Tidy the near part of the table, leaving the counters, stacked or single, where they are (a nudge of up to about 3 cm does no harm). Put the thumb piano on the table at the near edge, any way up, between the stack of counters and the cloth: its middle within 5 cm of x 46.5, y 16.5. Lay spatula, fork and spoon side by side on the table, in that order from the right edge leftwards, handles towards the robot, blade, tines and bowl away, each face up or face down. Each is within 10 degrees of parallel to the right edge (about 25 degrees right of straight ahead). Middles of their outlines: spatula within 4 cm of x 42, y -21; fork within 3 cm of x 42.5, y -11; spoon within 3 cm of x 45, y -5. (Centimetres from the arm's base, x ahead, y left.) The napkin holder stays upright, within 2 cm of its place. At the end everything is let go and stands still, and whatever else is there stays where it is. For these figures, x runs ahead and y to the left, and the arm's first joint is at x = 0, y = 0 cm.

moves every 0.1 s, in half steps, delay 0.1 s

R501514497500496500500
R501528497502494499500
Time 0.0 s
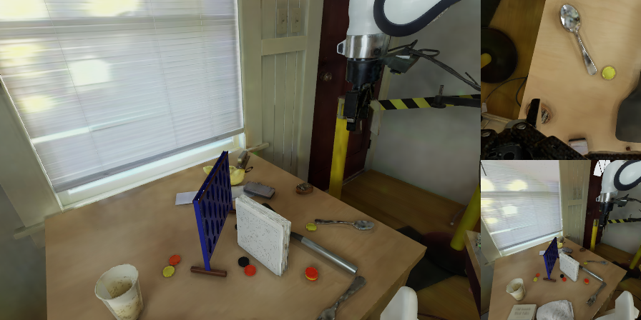C528 R572569407505600503436506423088e653480322

R502556495503486501486
R502580492504480500486
R505580493504480500490
R507586492506478499487
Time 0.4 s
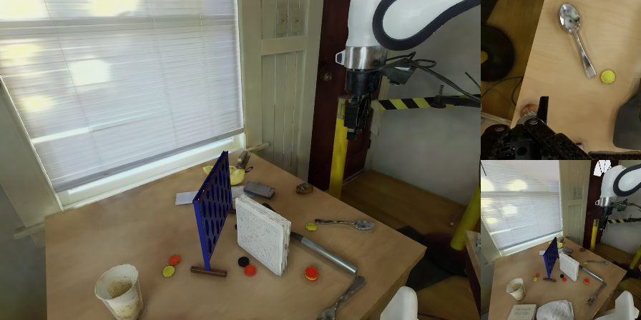C528 R572578406505600504440506420073e652480323

R507588492507476501489
R507592492507474501489
R506568494506478499500
R506568494506478499488
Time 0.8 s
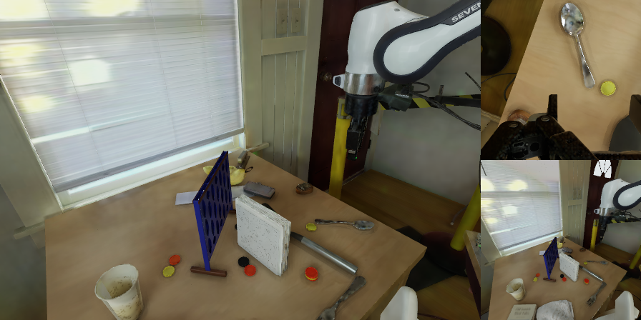C528 R572590404505600506447507415062e650480324

R505572497506476499488
R506586494507474501491
R507568496506480499500
R507572496506480499489
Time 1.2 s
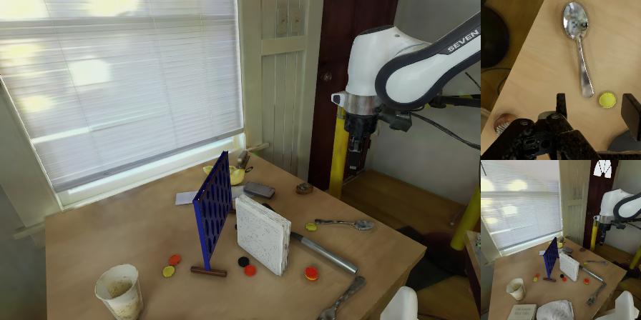C528 R572601403504600508456509411050e647480326

R505574497506478499489
R505582497506476499492
R505566497504482500500
R504562500504484500492
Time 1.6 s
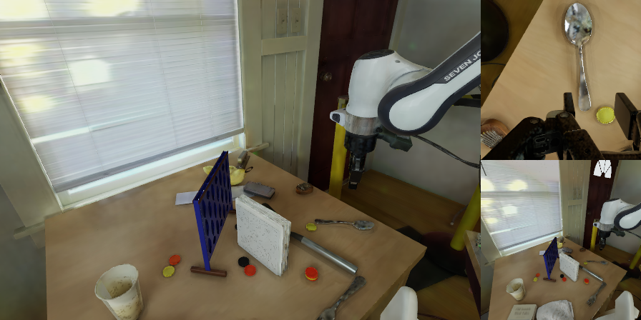C528 R573613402504599510464511407039e643481330

R504554503504486500492
R505548504504486500495
R505544504504486500500
R505538504504488500500
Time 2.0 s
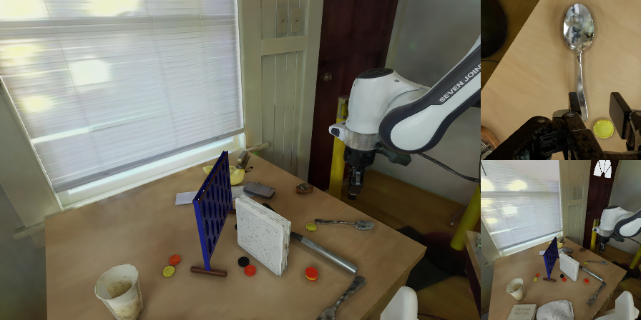C528 R573621401504599512469512406031e638482333

R505530504503490501500
R505524504503492501500
R504520507503492501500
R504520507503492501500
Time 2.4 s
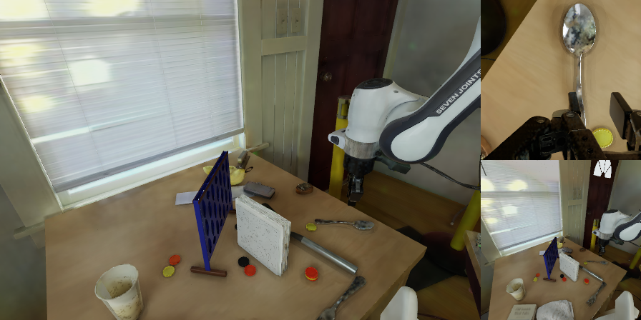C528 R573625401504599512471513405031e635483335

R504520507503494501500
R506518506503494501500
R506512506503494501500
R506506506
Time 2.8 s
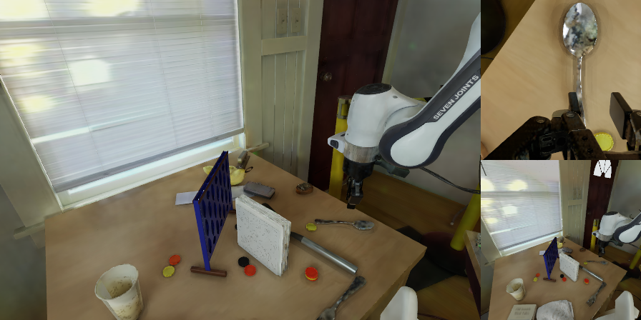C528 R573628401504599512472513405031e634483336

R506502506
R504500507
R504498507
R505500504
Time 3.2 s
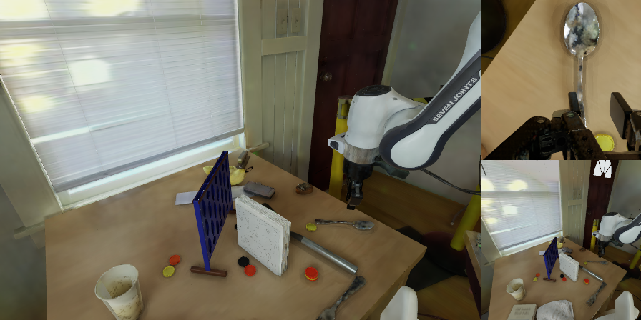C528 R573628402504599513473513405031e633484337

R504500503
hold
hold
hold
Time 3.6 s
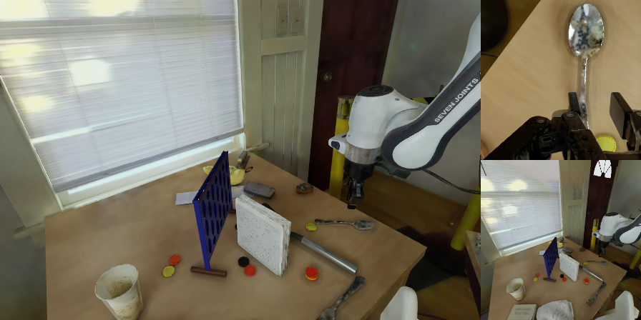C528 R574628402503599513475514404031e633484337

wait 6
R500508500
R498518501
R498546505
R498572508
R500596512
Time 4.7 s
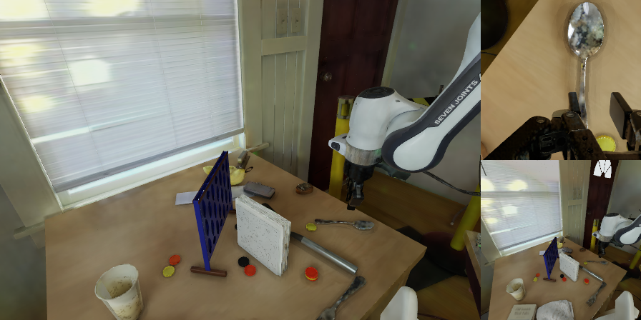C528 R574630402502599514475514404031e632484338

R501610513
R499598514
R496582518
R490556519501506497500
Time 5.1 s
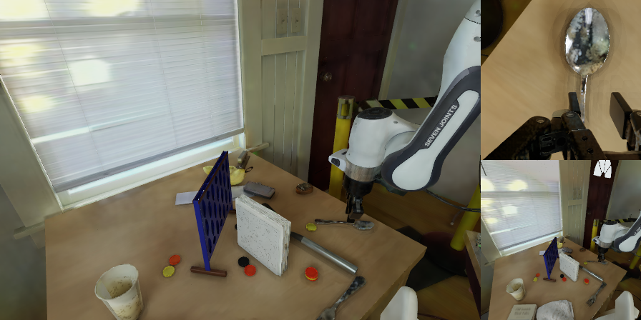C528 R575644402502599513477513404031e624489345

R488538520502506499500
R487528518502506499500
R490524515502506499500
R491522512502506499500
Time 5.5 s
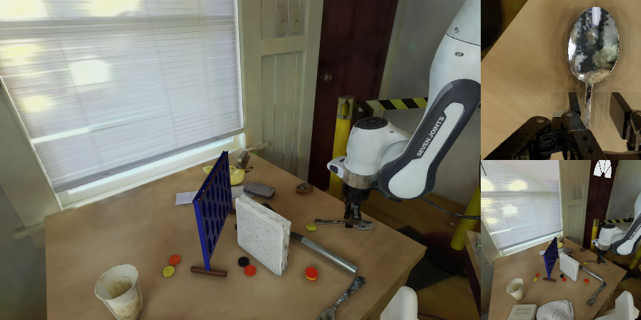C528 R575648403503599513477513404031e620492348

R490520510502506499500
R491518509500506500468
R490516508500506500468
R491516509500506500472
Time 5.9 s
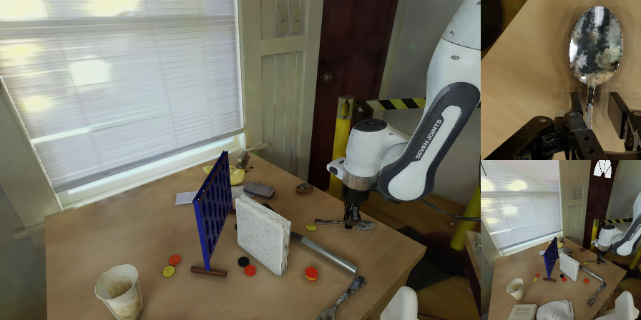C528 R575649404503599513477514404023e619492349

R491516509500506500481
R491516509500506500490
R493516508500506500494
R492516507500506500494
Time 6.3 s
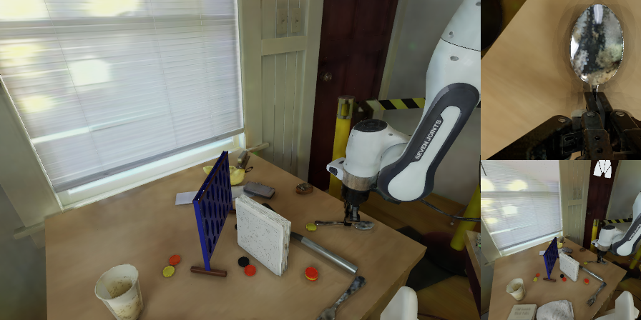C528 R575649404503599513477514404006e618493349

R492516507500506500494
R492502507500506500494
R491490505
R490460494
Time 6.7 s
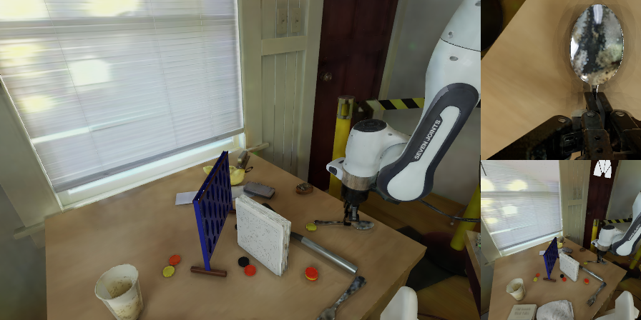C528 R575649404503599514476514404006e619492349

R486428483
R484396468
R482370455
R488378454
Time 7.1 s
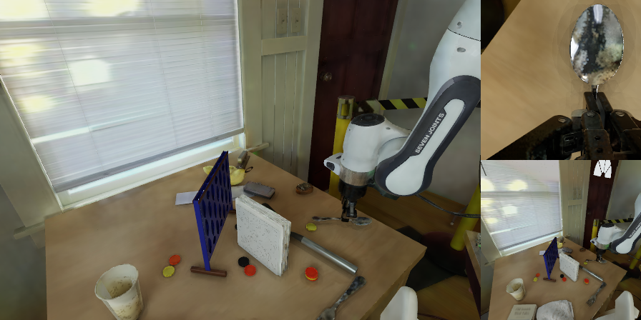C528 R572643404503599514476514404006e622490346

R496398452
R508434457
R515464464496504497494
R516482471495506498494
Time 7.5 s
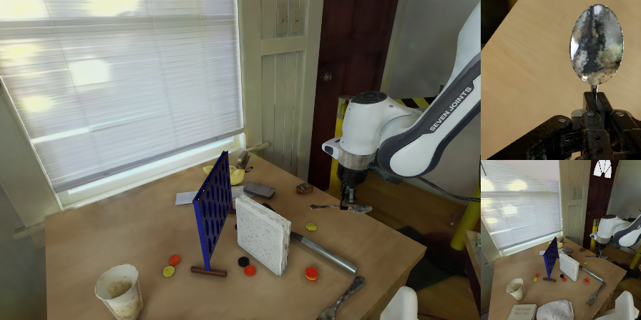C528 R569630401502599516476516404006e630485338

R513488474495504498494
R510488476495504498494
R511488478
R508486482
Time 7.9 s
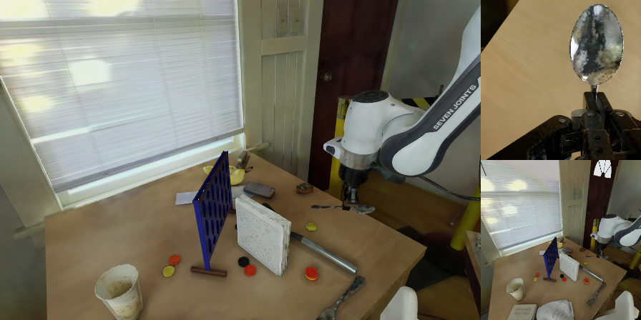C528 R570630399504599514475515404006e632484337

R506488485
R502490492
R503496496
hold
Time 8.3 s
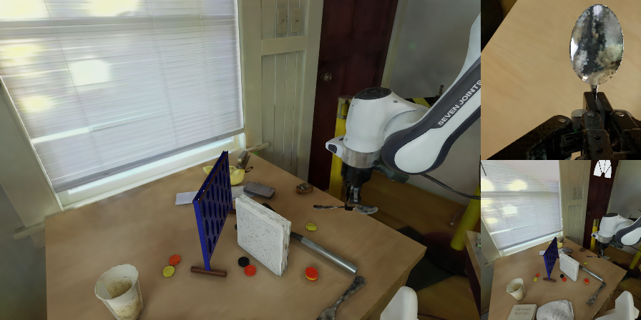C528 R571628397503599513474514404006e633483336

hold
R499504503
R497504504
R497504504
R497504504
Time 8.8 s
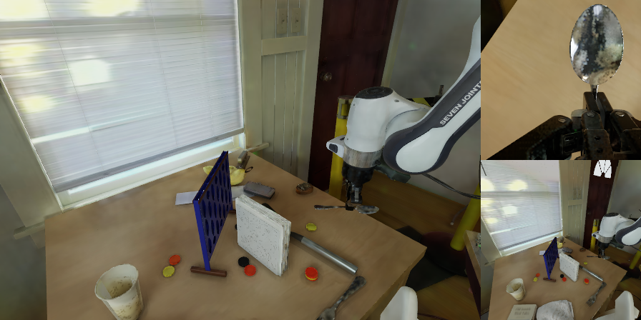C528 R571628397504599513474513404006e634483336

R497504504
R497504504
R497504504
R497504504500496500494
R496504502500490500494
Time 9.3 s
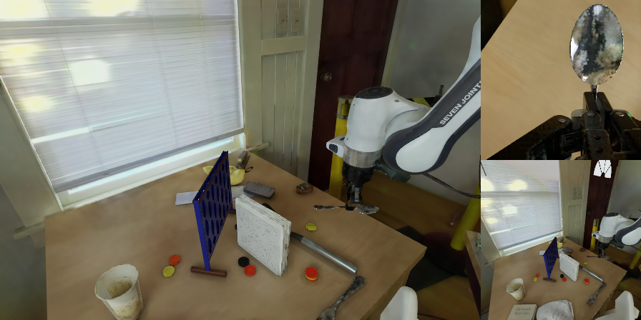C528 R571628397504599513475513404006e634483336

R493506499499478498494
R491508496497466499494
R487508493496458497494
R484510493495452498494
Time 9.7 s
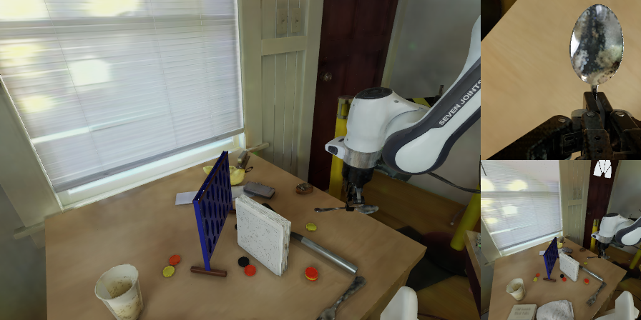C528 R571629396503599512489512401006e633483336

R484510493496448500494
R483510494496446500494
R484510495496446500494
R485510494496446500494
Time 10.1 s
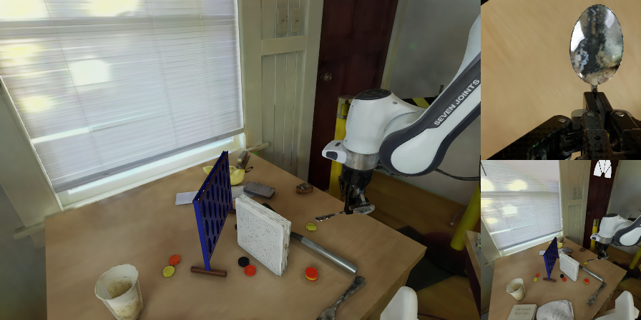C528 R569630394502600509513509401006e632484336

R485508497496446502494
R485508497498446501494
R486508499498446501494
R485510497498446501494
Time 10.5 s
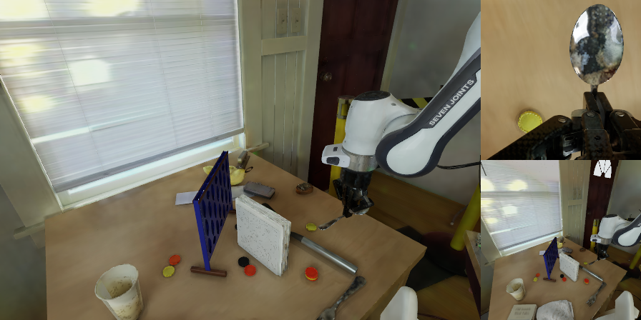C528 R568631392501600507540506408006e632484336

R485510497497446504494
R483510498497446504494
R484510500497446504494
R486510499499446503494
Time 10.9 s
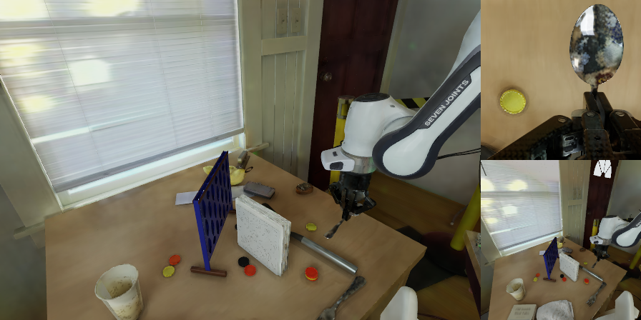C528 R567632390499600504566504425006e631484337

R483508498499446503494
R483508498500448504494
R481508499498448505494
R481510499498446505494
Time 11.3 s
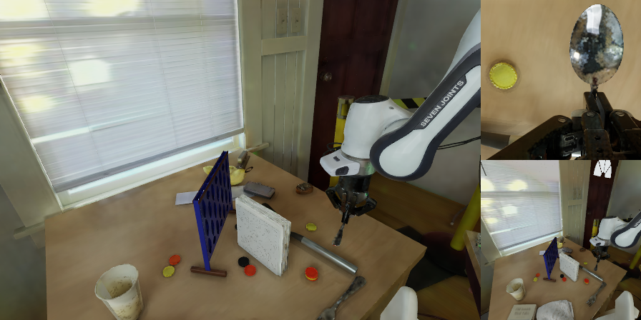C528 R565633389497600501584503446006e630484337

R484510500498446505494
R482510501500446504494
R482510501501446506494
R481508499501446506494
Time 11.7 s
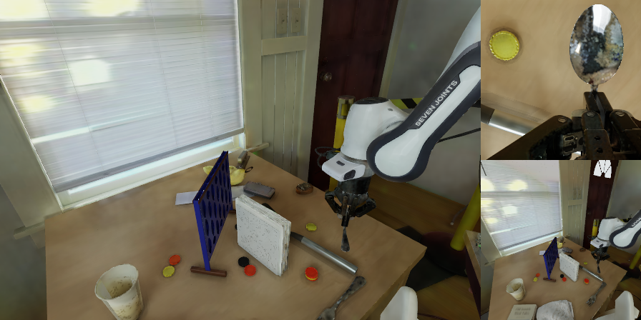C528 R564634387496600499596504472006e629485338

R481510499499446507494
R481510499499448507494
R479510500501448506494
R480510502501448506494
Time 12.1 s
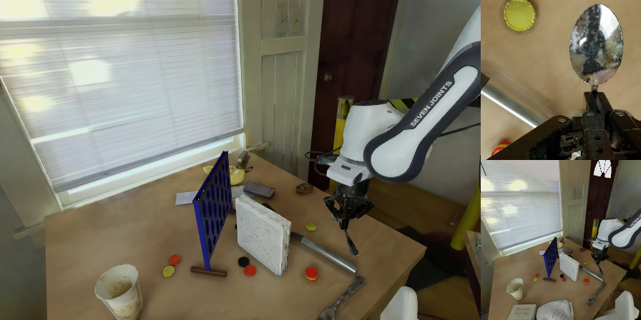C528 R563635385494600496600506496006e628485339

R479512500502446508494
R479512500500446509494
R481514499500446509494
R481516499502448508494
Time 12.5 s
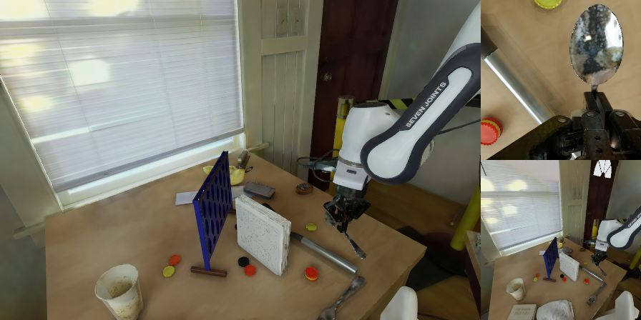C528 R561636384492600494597509524006e628486340

R479518500502448508494
R478520498502448508494
R478532498500456509494
R481540503502464508494e507528578
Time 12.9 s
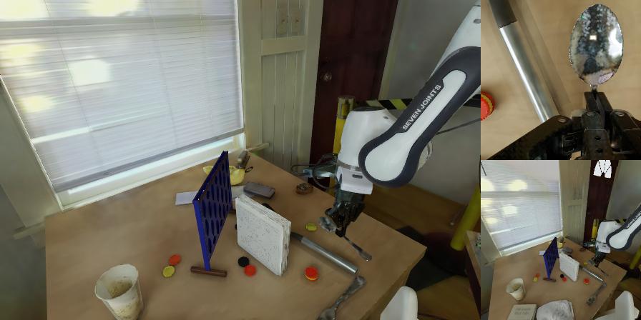C528 R559639381491599492586512549006e627487344

R483546507502472508494
R482542505501480506494
R481536503500486504494
R481528503502490504494e501526552
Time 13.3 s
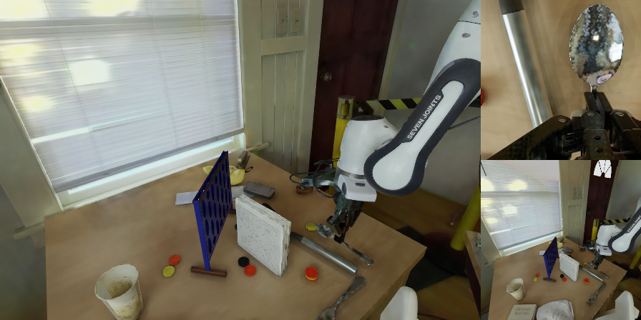C528 R559645381490599491580513558006e628490352

R482522505502494504494e505524550
R484522509
R485522506
R482520505502504504524
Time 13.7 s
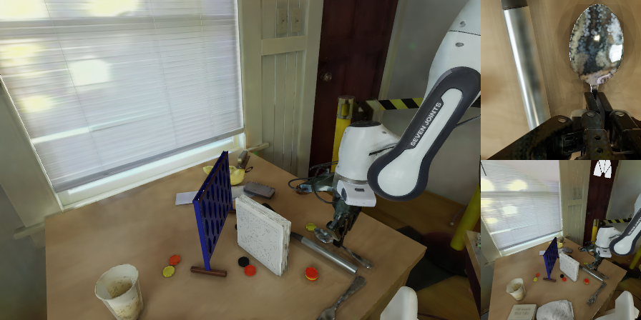C528 R559648381490599490577514562006e628493357

R483516502501504502524e507520537
R487510505501504502523e508516532
R488508507501506502514
R489504506501506502505
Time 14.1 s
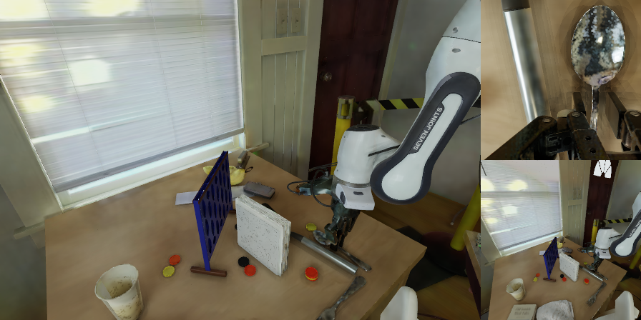C528 R558649381490599490577514562030e628494359

R489502504
R488500502
R489500501
R494502501
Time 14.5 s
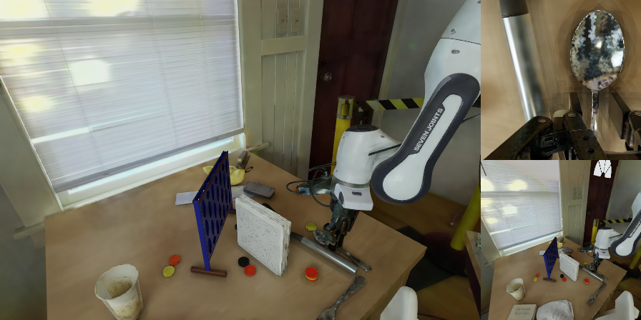C528 R557650381490599491578513561029e628495361

R496502502
hold
hold
hold
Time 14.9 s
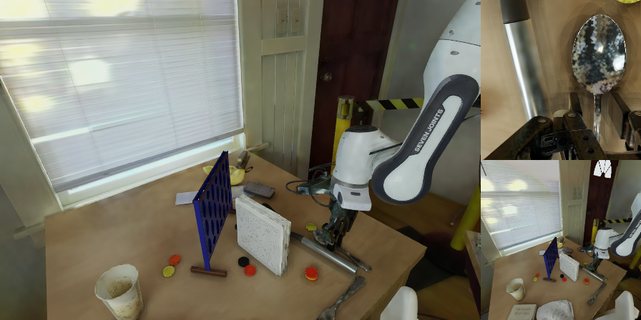C528 R557650382489599491579514560029e628495361

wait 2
R503484501
R504470503
R508442498500508500500
R516418496499516498500e554452440
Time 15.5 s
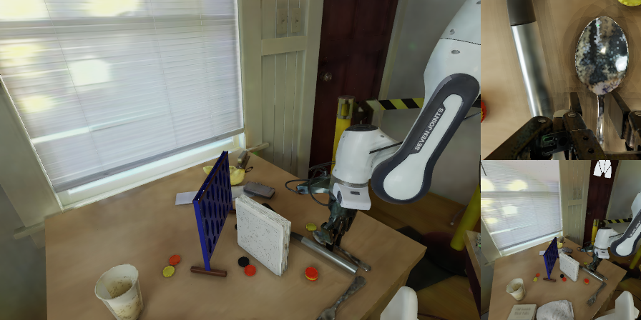C528 R555648381488599491579515560029e629495361

R522422481497528495500e548450430
R530438472495538491500
R534462458494546489500
R531478449491550489500
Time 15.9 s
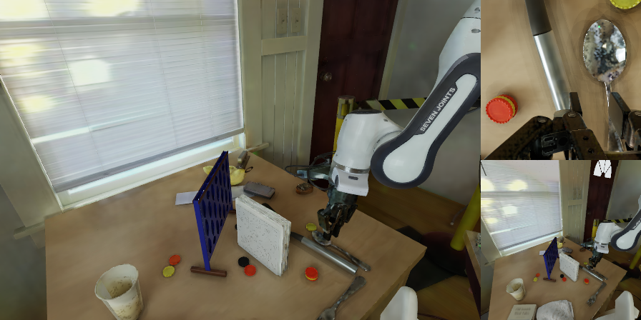C528 R553638380484598489587519545029e635490356

R527482446491550489500
R526484451492552490500
R524484457494552489500
R523484460494554489500
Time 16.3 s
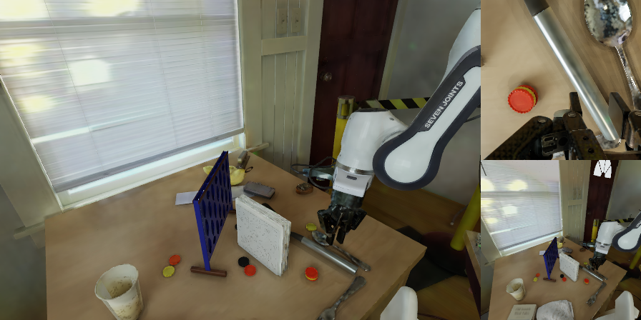C528 R553636372484598487595519523029e635488351

R522484461495554491500
R522484461495554491500
R522486461495552491500
R521486463495552491500
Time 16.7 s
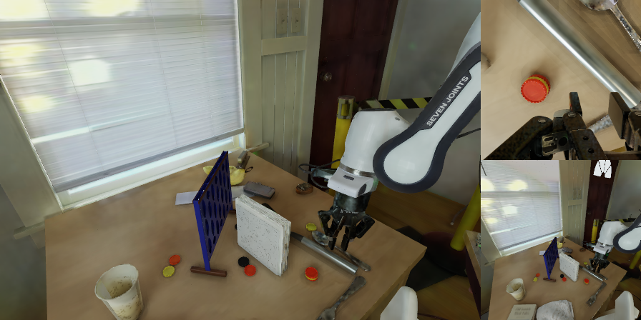C528 R552634366482597485598517496029e634486345

R521486463495554491500
R520488466495554491500
R520488466495554491500
R520488466494552489500
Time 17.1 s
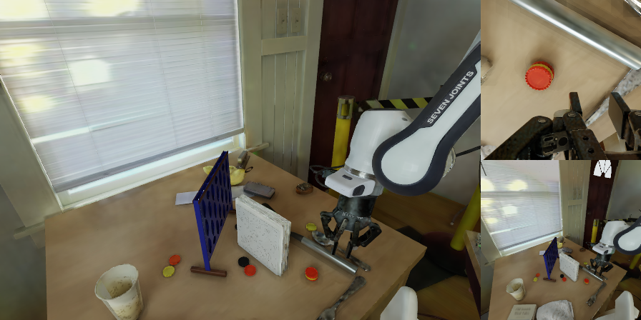C528 R551632358480596483593514466029e633484337

R520488466494552489500
R519488464493552488500
R518488463494550489500
R517488465494544489500
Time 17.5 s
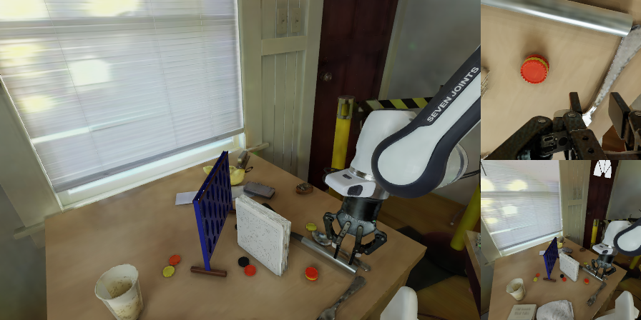C528 R551631354478596483583509445029e632483330

R516490471497536490500
R517490477498530492500
R515492478498528492500
R515492478496526493500
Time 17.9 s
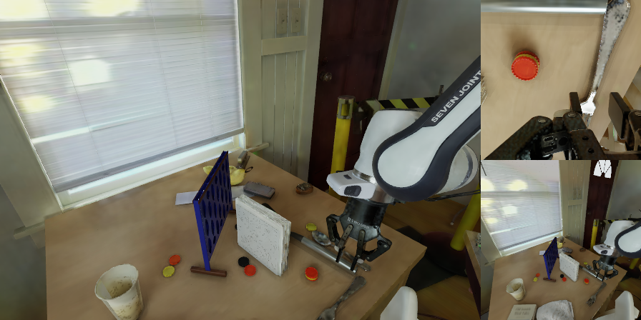C528 R551629349478596483572504431029e632482323

R514494481497522495500
R513494482497520495500
R514494483498518496500
R515494485500514496500
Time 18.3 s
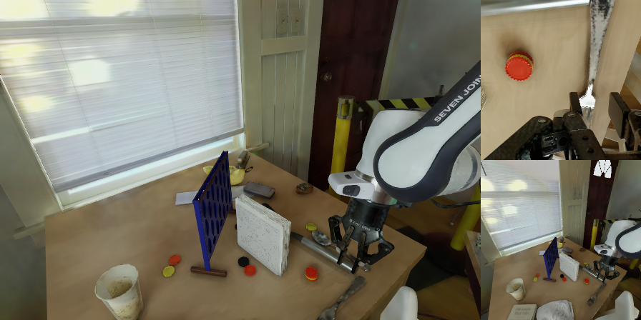C528 R551629347478596483564501423029e632482319

R515496490501508497500
R515496494503504496500
R515498494
R515498494
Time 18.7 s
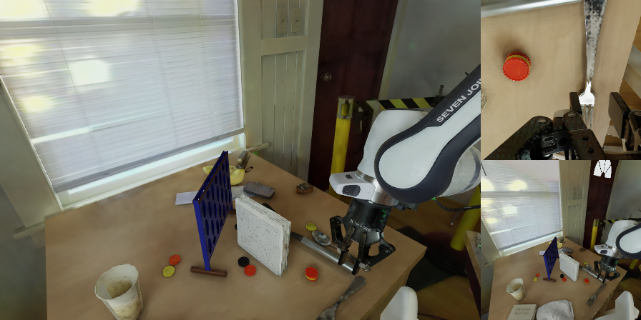C528 R551628346478596483561500421029e632482317

R515498494
R511498496
R509498500
R505498502
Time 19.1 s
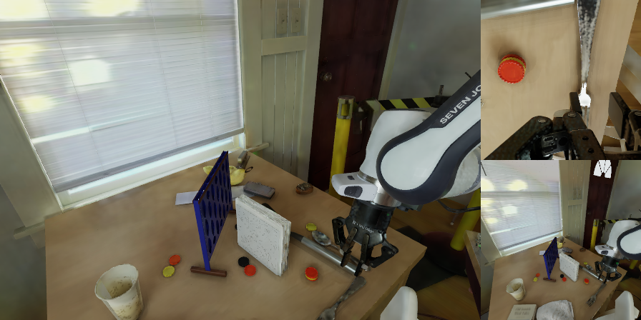C528 R552628345479596484560500420029e632482314

hold
hold
hold
hold
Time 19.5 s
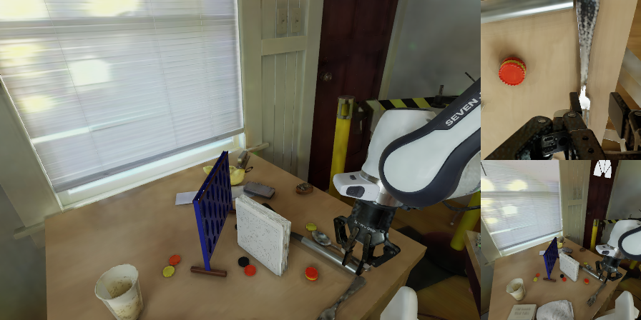C528 R553628346479597485560501420029e632482312

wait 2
R496502497
R496502497
R495512496
R494522494
R491548491498496501500
R488574491498494501500
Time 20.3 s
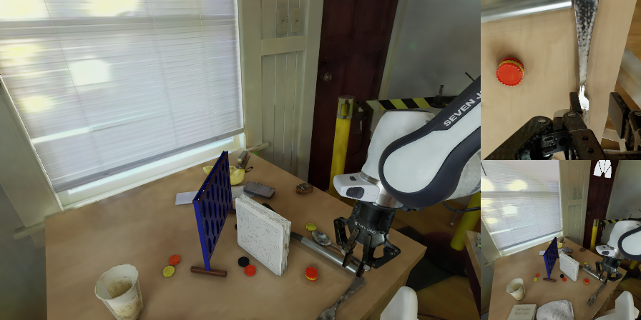C528 R553630346480597485561501421029e632482319

R478592480495496503500e458546729
R466606468490498508500e432566711
R471590464488500507500e434560653
R475578463491502505500
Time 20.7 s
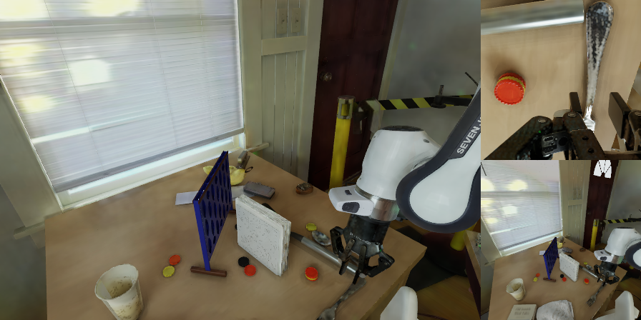C528 R553639346481597486563501423029e629485337

R471554477496502505500
R466532489
R466518496
R470512499
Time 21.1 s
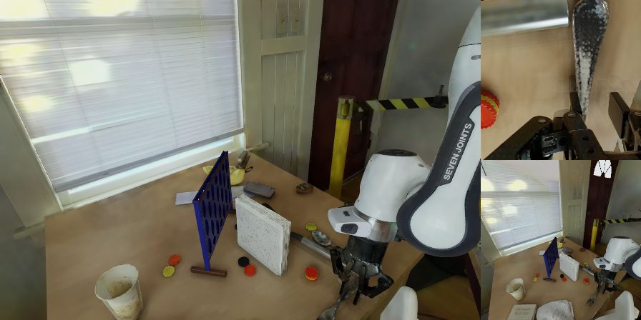C528 R552649342481597482563498423029e621491348

R475510500
R478508501
R479508500
R480504502500502504471
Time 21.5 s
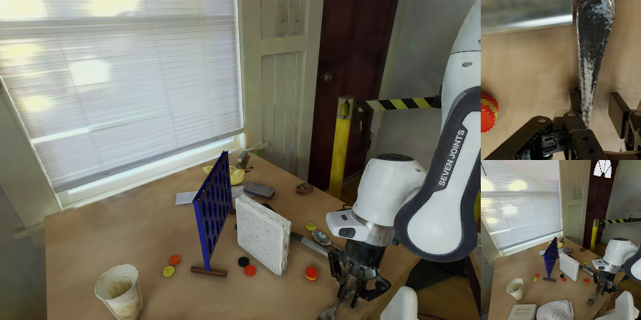C528 R551651342481597483563499423029e618493349

R480504502500502504471
R481504499499502503474
R485504497499502503483
R486504496499502503488
